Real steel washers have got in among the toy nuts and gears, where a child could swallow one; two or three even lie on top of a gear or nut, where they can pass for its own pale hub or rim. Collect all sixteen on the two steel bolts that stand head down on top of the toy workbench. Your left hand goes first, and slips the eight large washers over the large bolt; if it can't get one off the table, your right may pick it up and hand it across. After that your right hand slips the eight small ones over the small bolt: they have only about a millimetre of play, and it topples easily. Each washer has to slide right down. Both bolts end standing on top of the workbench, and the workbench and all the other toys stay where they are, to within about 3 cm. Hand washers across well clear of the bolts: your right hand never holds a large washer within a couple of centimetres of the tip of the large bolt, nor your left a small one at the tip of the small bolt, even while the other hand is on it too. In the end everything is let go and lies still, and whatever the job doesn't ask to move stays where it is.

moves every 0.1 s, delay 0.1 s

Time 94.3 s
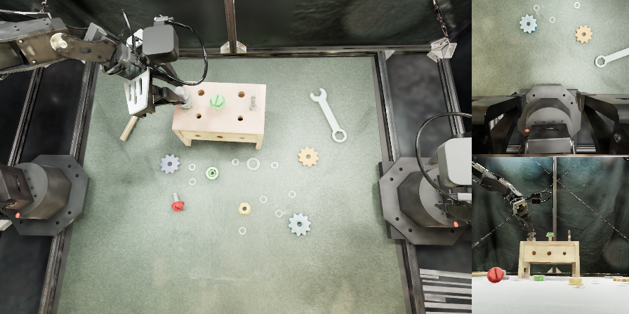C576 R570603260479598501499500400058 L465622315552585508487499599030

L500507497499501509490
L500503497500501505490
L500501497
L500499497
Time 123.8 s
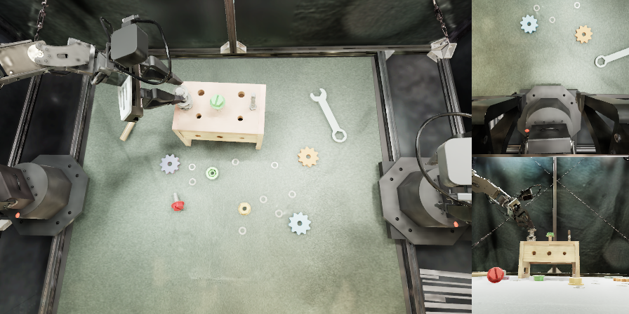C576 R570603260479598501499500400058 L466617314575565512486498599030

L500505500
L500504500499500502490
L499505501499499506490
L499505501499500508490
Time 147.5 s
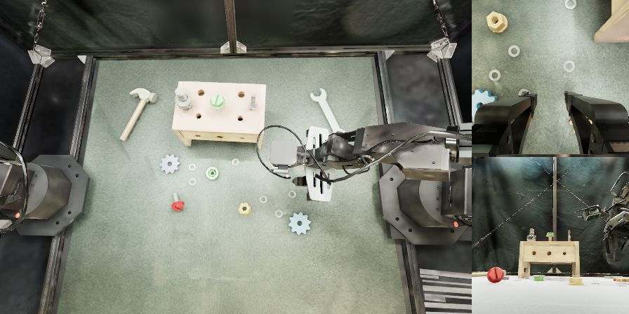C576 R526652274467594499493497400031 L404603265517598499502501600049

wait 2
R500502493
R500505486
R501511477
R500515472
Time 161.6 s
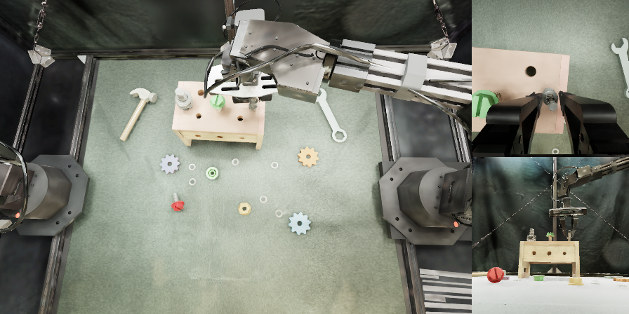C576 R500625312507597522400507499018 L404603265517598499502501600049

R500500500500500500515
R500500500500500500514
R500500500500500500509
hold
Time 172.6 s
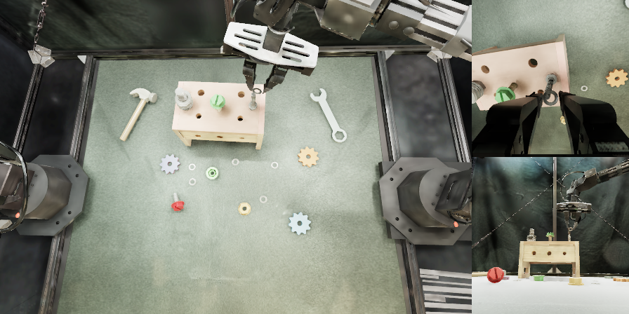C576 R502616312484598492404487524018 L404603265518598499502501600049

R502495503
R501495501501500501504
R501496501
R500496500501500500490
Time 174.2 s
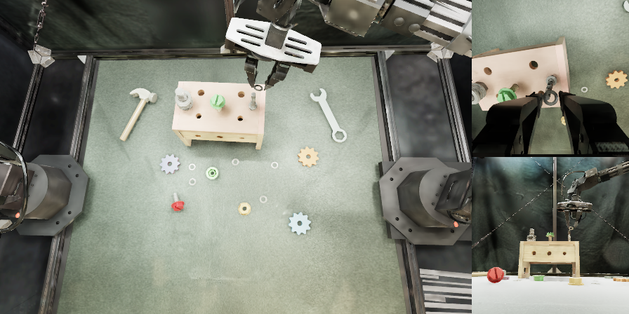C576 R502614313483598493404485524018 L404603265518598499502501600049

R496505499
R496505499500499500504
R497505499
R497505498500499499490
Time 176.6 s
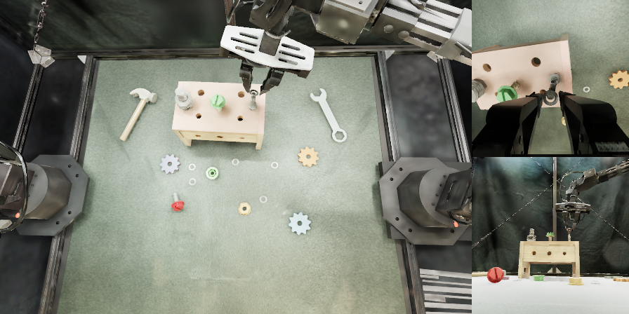C576 R500617312484598493404485522018 L404603265517598499502501600049

R499502498501499499490
R499501498504497498504
R499500499505497498500
R499500500507496497490
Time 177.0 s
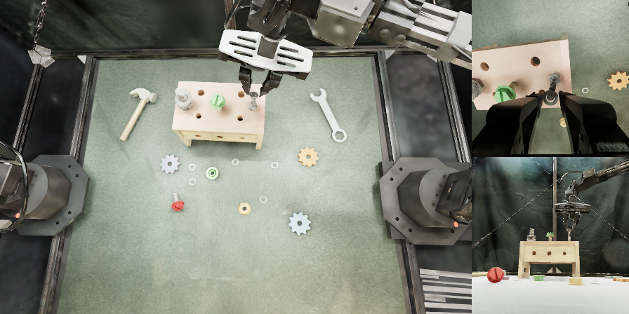C576 R500618311486599495403487519018 L404603265517598499502501600049

R499500500509495497490
R499500500510494496504
R500500500511494495500
R501501500511494494490
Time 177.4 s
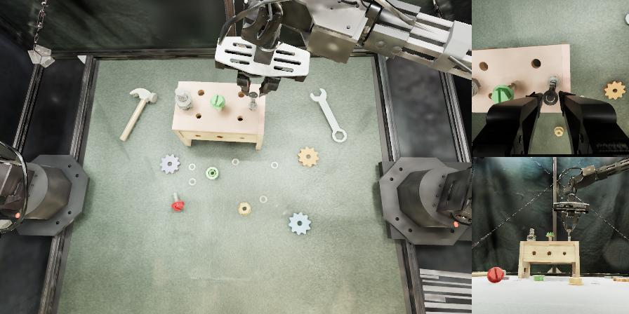C576 R500618311490599504401490513018 L404603265517598499502501600049

R501501501510494494490
R501503502508495495504
R501504503507496495500
R501505503507497495490
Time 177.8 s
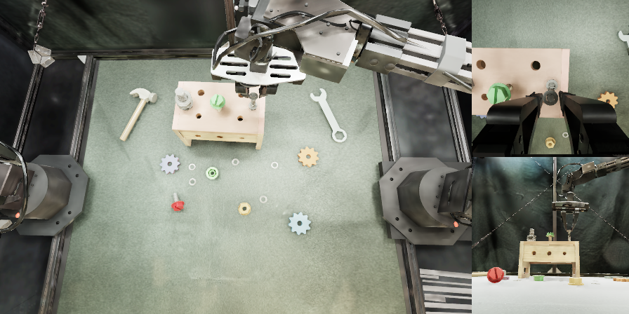C576 R500619311496599515400496504018 L404603265517598499502501600049

R501507503506497494490
R501508502504497495504
R501509502502498496500
R501509503502499496490
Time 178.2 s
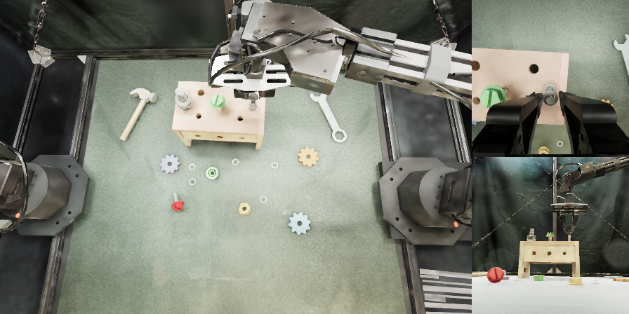C576 R500621311501598520400501501018 L404603265517598499502501600049

R501507502501499497490
R501507501501499497504
R501507501502499497500
R501508501502499496490
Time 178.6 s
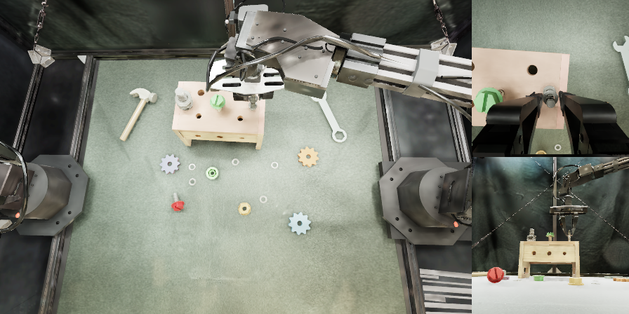C576 R500623312504598521400504500018 L404603265517598499502501600049

R501507501501499497490
R501504501501500498504
R501501502
R501501501501500499490
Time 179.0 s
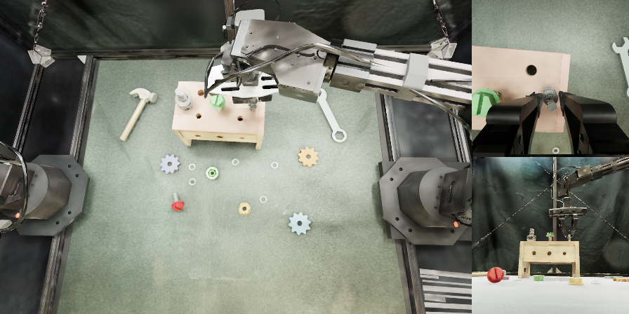C576 R500625311506597522400506499018 L404603265517598499502501600049

hold
R501500501500500500504
hold
R501500501500500500490
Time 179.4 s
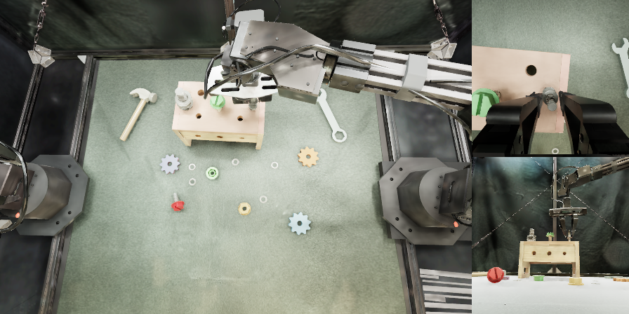C576 R500625311506597522400507499018 L404603265517598499502501600049

R501500501500500500514
R500500501500500500515
R501500501500500500511
hold
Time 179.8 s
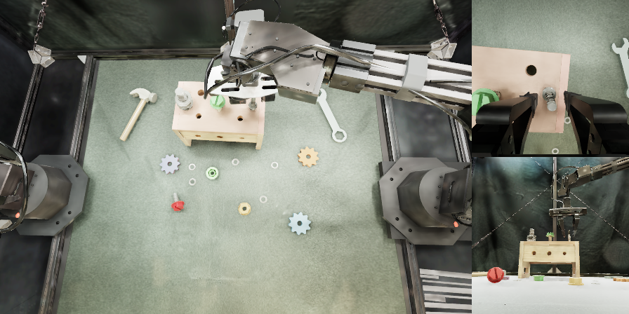C576 R500625311506597522400507499030 L404603265517598499502501600049

hold
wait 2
R500491498
R500481495
R501470478500498500500
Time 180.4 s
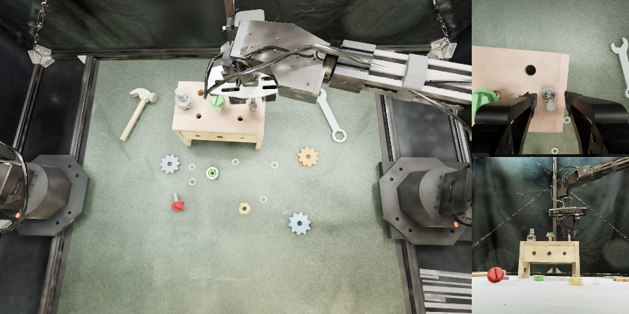C576 R501625311507597522400508499031 L404603265517598499502501600049

R500461462500496502500
R502473443501479505500
R504489435501463506500
R507507440501454507500
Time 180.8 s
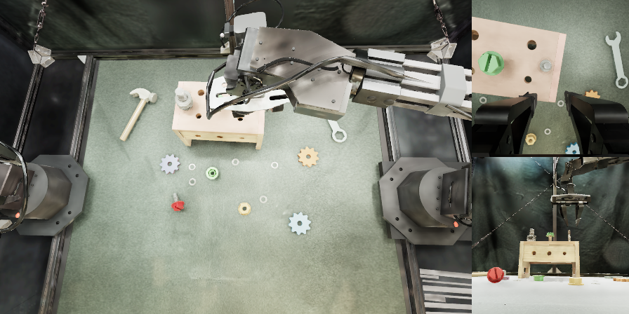C576 R502617298503597523401507484031 L404603265517598499502501600049

R508515447500452507500
R510525458500452507500
R511531464500452506500
R511538472500452506500
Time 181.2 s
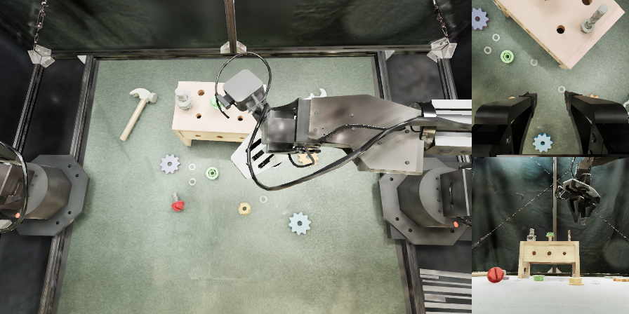C576 R505623281483597518428500430031 L404603265517598499502501600049

R512544478500452506500
R513549484499456506500
R514553490499461506500
R512546494498477504500
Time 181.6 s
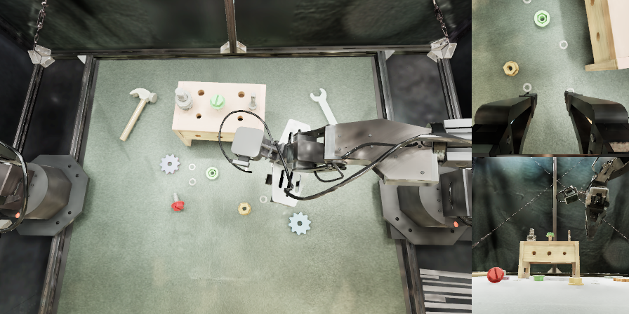C576 R511638272470595504483498401031 L404603265517598499502501600049

R510538495498490502500
R507528495
R506522497
R504514498
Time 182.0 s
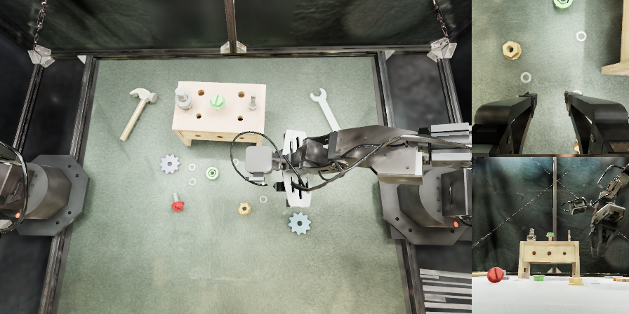C576 R514650271466594498499497400031 L404603265517598499502501600049

R502509499
R501506499
R501505499
R501504499
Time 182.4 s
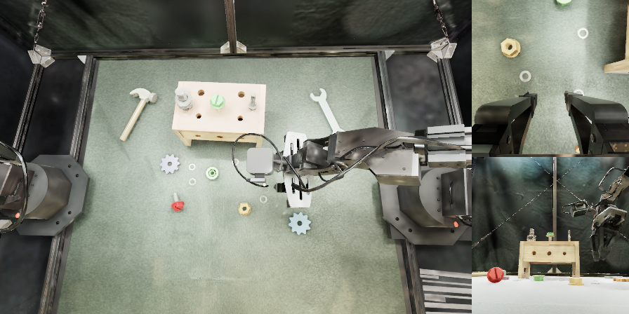C576 R514650270466594498499497400031 L404603265517598499502501600049

R501505499
R501504500
R500502500
hold
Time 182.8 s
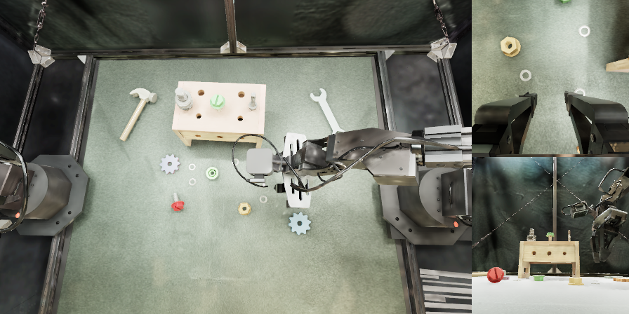C576 R515652270467594497499496400031 L404603265517598499502501600049

hold
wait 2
R496503494
R492506488
R485510478
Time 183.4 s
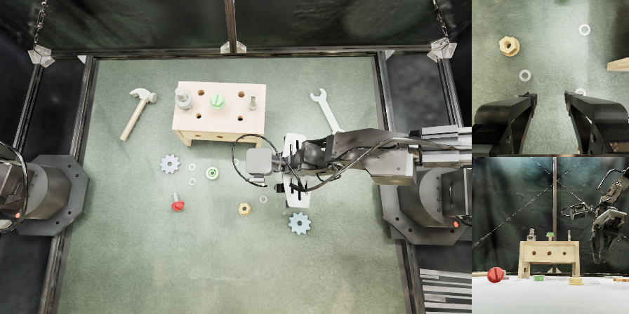C576 R514653270468595497497496400031 L404603265517598499502501600049

R479512468
R479513470501498502500
R483514477501498502500
R488511488
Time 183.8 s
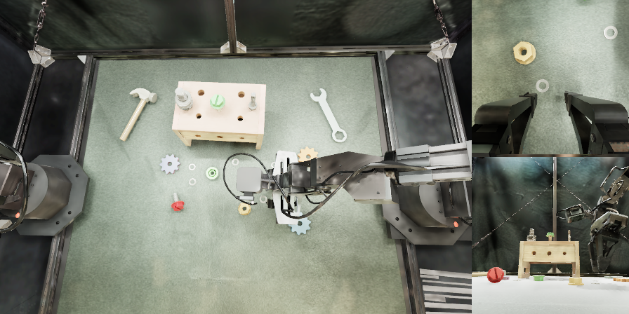C576 R510659262468595497497496400031 L404603265517598499502501600049

R491509493
R493507496
R494506496
R496504496
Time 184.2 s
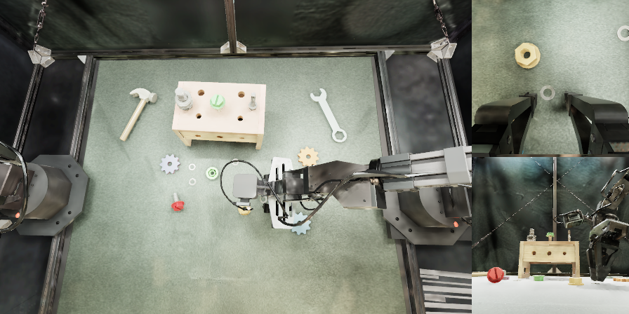C576 R508663260468595498497496400031 L404603265517598499502501600049

R497503496
R498502496
R499502496
R499502496
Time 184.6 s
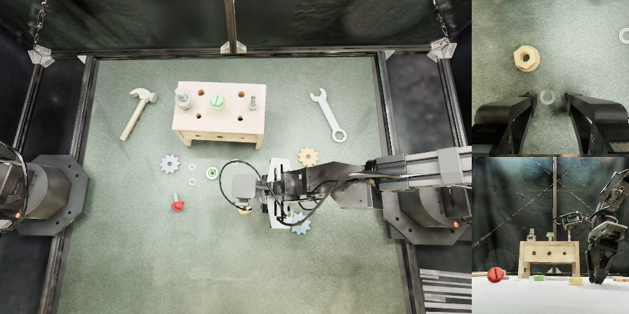C576 R507664260467594498497496400031 L404603265517598499502501600049

R500502496
R500502496
R500502496
R500502496
R500502496
R501501496
R500502496
R500502496500499500479
R500502496500499500479
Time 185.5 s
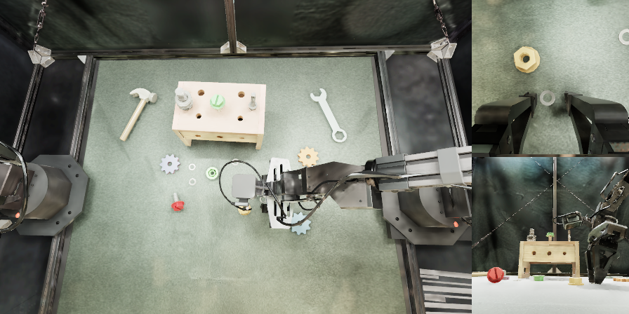C576 R507664260466594497497496400023 L404603265517598499502501600049

R502502498500499499488
R502502499500499499493
R502502499500499499493
R502502500500500499493
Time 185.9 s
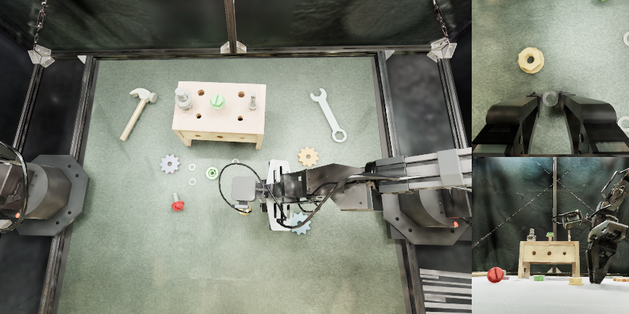C576 R507664259466594497498496400018 L404603265517598499502501600049

R502503499
R502503499
R502502499
R502502499
R502503499
R502503499
R502503499
R502503499
R502502499
R502503499
R502496499
R502490499
R502477503500502499490
R499464507499505500490
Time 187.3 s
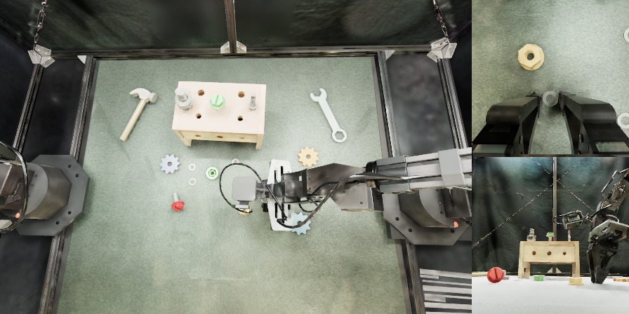C576 R508663259468595497498496400018 L404603265517598499502501600049

R494447521495521500504
R493439531491535498500
R493440537489543497490
R494444537488544497490
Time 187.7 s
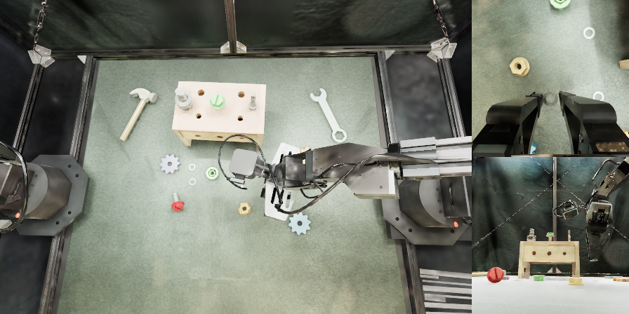C576 R508649266472596499468490406018 L404603265517598499502501600049

R494448535488545497504
R495450534488545497500
R495451534488545497490
R495451533488545497490
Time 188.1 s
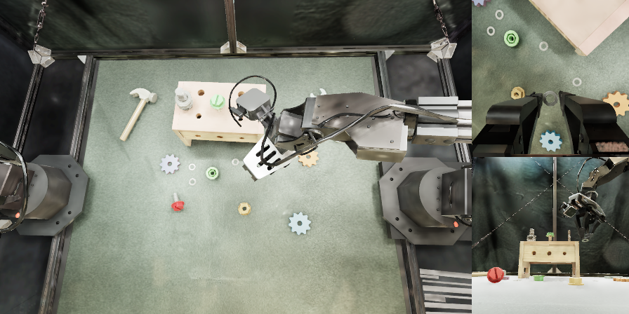C576 R506633279478598499421482441018 L404603265517598499502501600049

R496450535488545496504
R496451537488545495500
R496449545489541496490
R495448553490538496490
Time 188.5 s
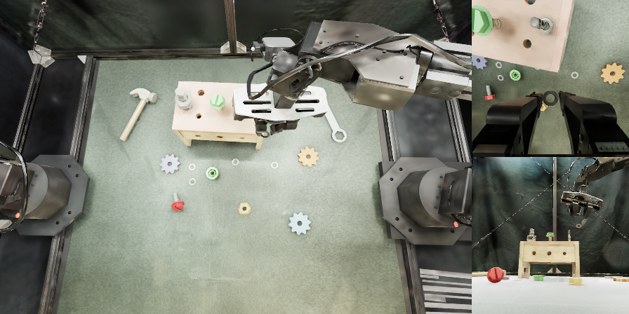C576 R505618292483598495402483497018 L404603265517598499502501600049

R495468554495523498504
R495489550498509500500
R495505532500502501490
R495510518
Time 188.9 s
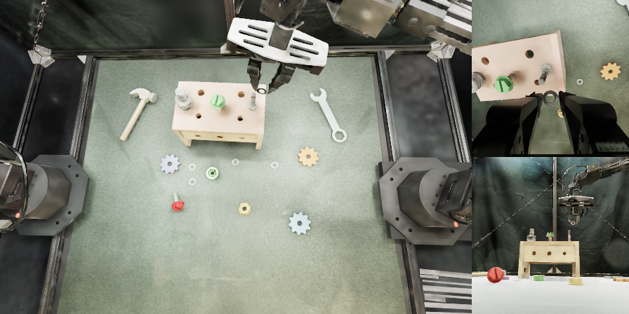C576 R504612312485599492404488525018 L404603265517598499502501600049

R495508506502499501504
R497506501
R499502500501499501490
hold
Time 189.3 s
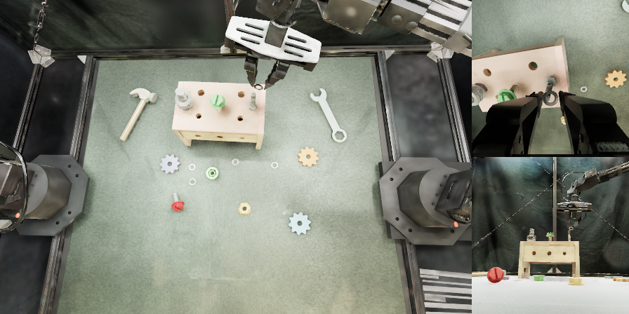C576 R502615314484598492404487525018 L404603265517598499502501600049

R500498499501500500504
R501497499
R500497499501499500490
R501497499
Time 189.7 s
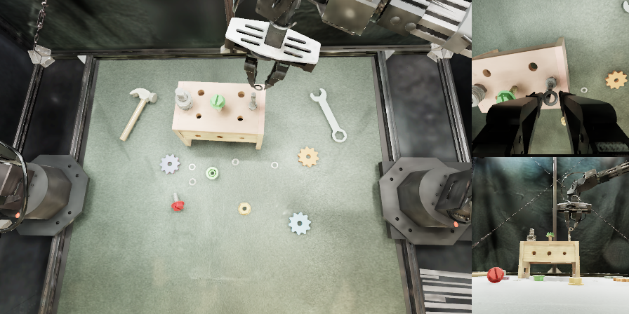C576 R502615314484598493404486525018 L404603265517598499502501600049

R501497499501500500504
R500497499
R500497499500500501490
R500497498
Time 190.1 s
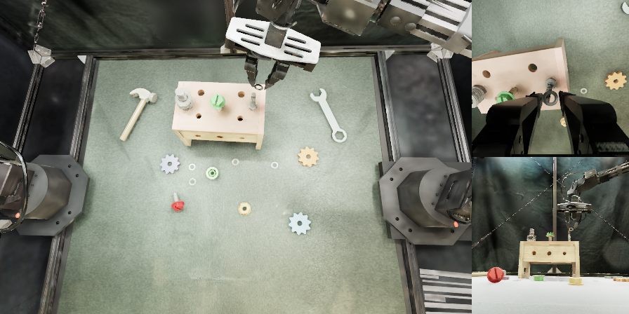C576 R503615314484599493404487525018 L404603265517598499502501600049

R500497498500500501504
R500497499
R499499499500500500490
hold
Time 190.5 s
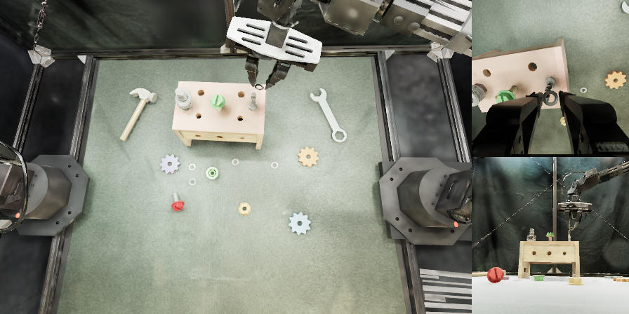C576 R503615314484598493404486525018 L404603265517598499502501600049

R499499500500500500504
hold
R499499501500500500490
hold
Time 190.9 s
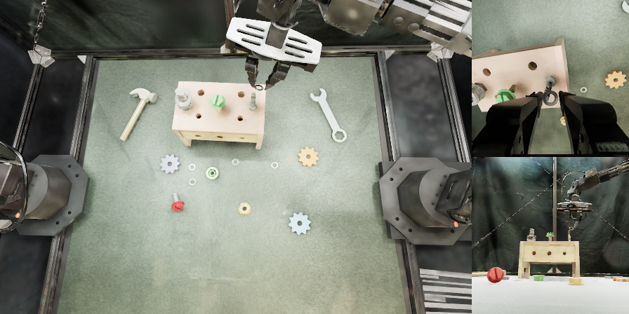C576 R503615313484598493404486524018 L404603265517598499502501600049

R499500501500500500504
hold
R500501501500500500490
hold
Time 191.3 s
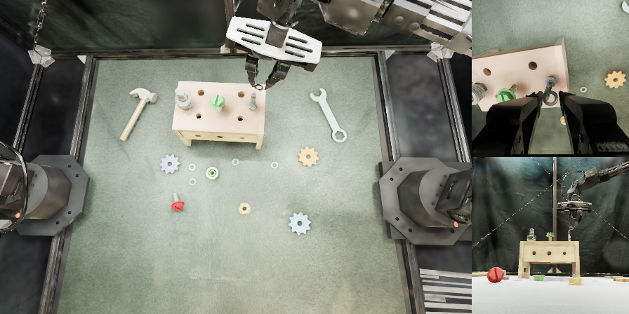C576 R503614313484598493404486524018 L404603265517598499502501600049

R500501501500500500504
R498502499
R496504498500499500490
R495505497
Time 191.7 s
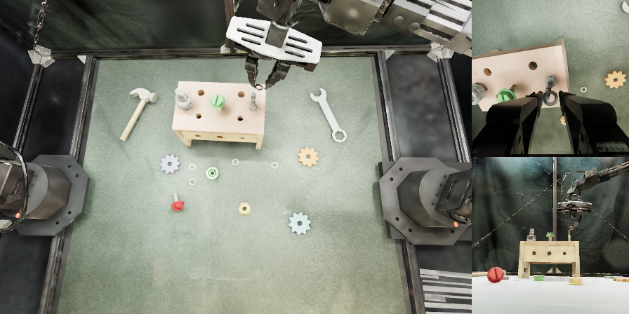C576 R502614313484598493404486524018 L404603265517598499502501600049

R494504496500498501504
R495503498
R498502499500499500490
R499503499
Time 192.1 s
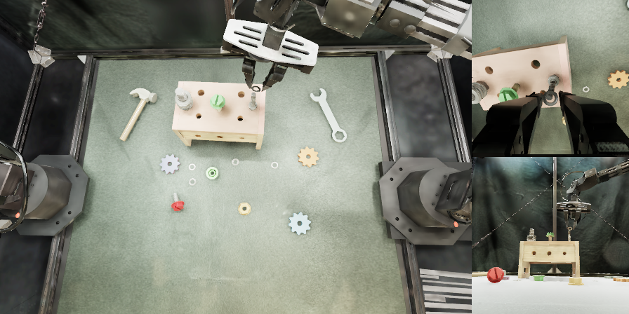C576 R501615313483598493404485524018 L404603265517598499502501600049

R499502498500499500504
R499502499
R499502499500499500490
hold
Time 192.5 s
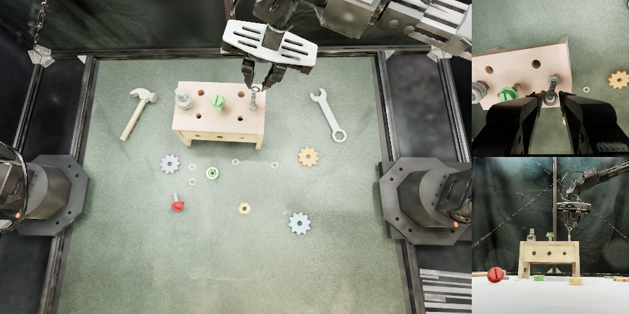C576 R501615313483598493404485523018 L404603265517598499502501600049

R500501499500500500504
hold
R500500500500500500490
hold
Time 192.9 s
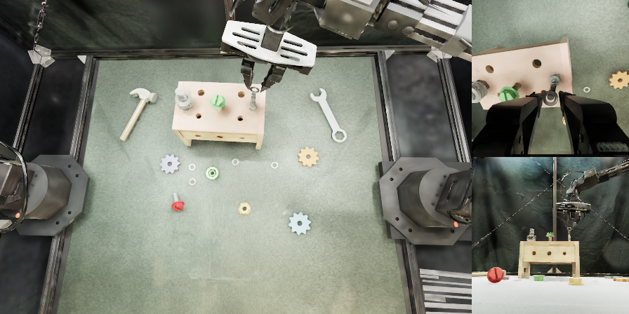C576 R501615313483598493404485523018 L404603265517598499502501600049

R501501500500500499504
R501503499
R500504498499500499490
R500504498
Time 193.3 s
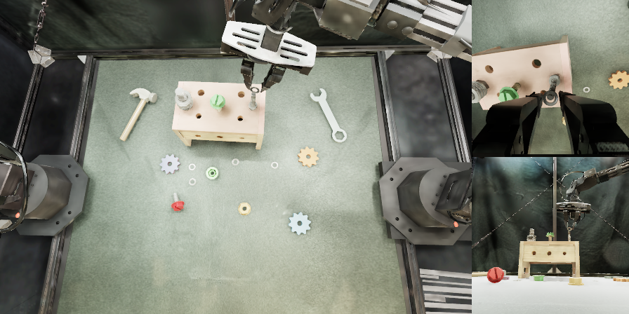C576 R501616313483598493404485523018 L404603265517598499502501600049

R500503498500500499504
R499503497
R499503497500500499490
R499504498
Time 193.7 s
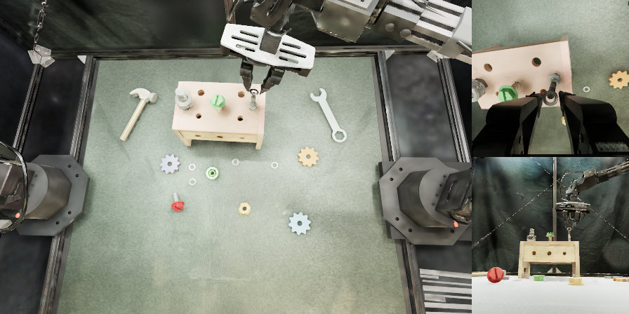C576 R500616312484598493403485522018 L404603265517598499502501600049

R500504499499500499504
R500504499500499498500
R500503498501499498490
R500502499503498498490
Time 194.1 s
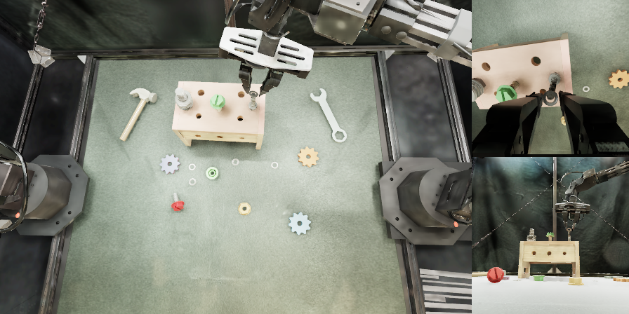C576 R500617311485599493403487521018 L404603265517598499502501600049

R499500499505497498504
R500501500507496497500
R499501500508495496490
R500501501510495495490
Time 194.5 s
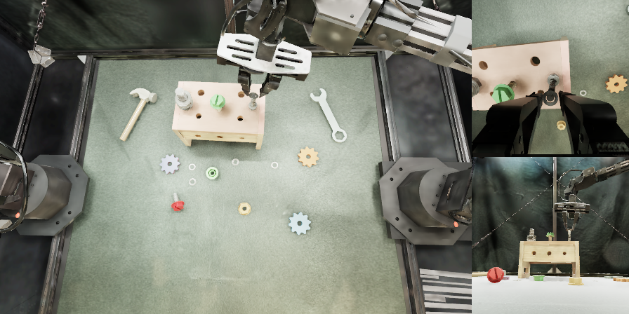C576 R500618310489599499402489515018 L404603265517598499502501600049

R500500502511494495504
R500501502511494495500
R500502502510494495490
R501503503509495495490
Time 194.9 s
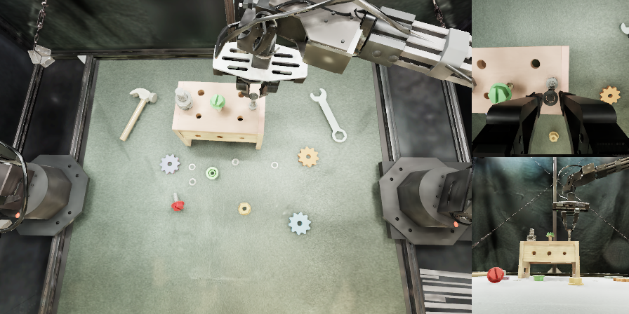C576 R500618310494599511400494507018 L404603265517598499502501600049

R501505503508496494504
R502506503506497494500
R502508503506497494490
R501507503504498495490
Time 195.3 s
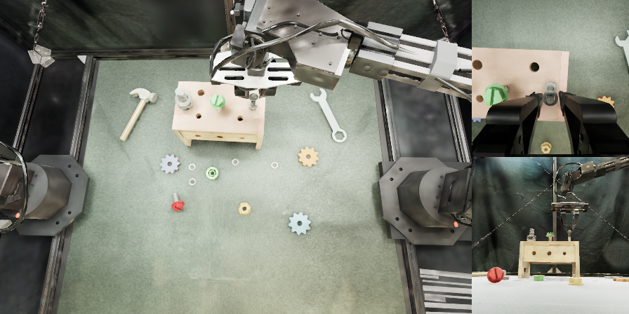C576 R500620311500598518400500502018 L404603265517598499502501600049

R501508503503499496504
R501508502502499497500
R501506502501500497490
R501506501501500497490
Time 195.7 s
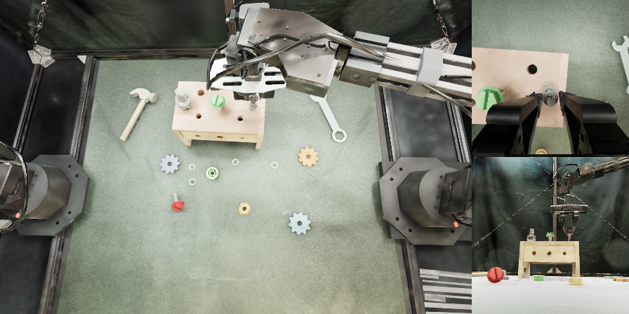C576 R500622311503598520400504500018 L404603265517598499502501600049

R501507502501499497504
R500507502502499497500
R500505502502500498490
R500503501
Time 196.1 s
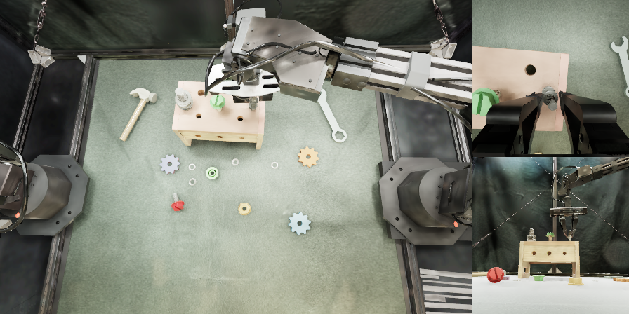C576 R500625311506597521400507499018 L404603265517598499502501600049

R501501501501500499504
hold
R501500502500501499490
hold
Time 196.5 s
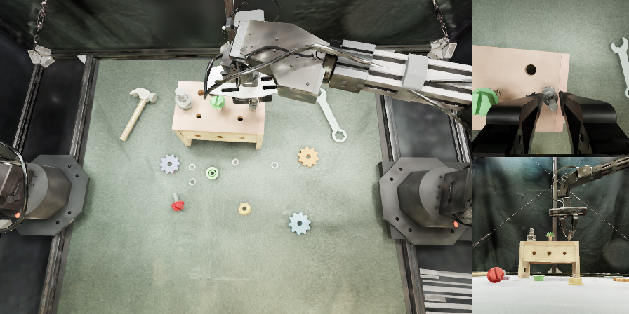C576 R500625311507597522400508499018 L404603265517598499502501600049

R501499502500500500504
R500498502
R500498501501500501490
R500499502
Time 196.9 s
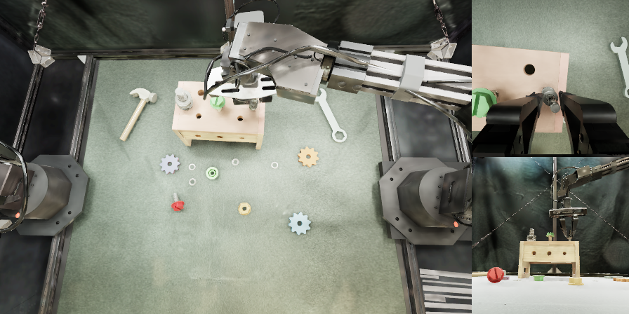C576 R501626311508597522400508499018 L404603265517598499502501600049

R500498501500500500504
hold
R500498500500500501490
hold
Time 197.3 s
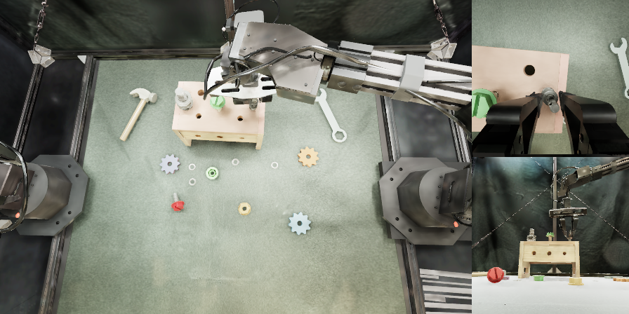C576 R501626311508597522400508499018 L404603265517598499502501600049

R500499500500500500504
hold
R501499500500501500490
hold
